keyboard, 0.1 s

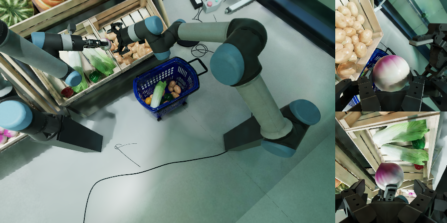R -290 712 632, -84 52 14, 23 58 -78, 85. L -338 734 634, 81 47 34, 58 -69 -43, 56. Camera 1475, 0 94 33, 100 0 0

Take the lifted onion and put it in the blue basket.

R> d3 r2 s1 k3 e1 L> x39
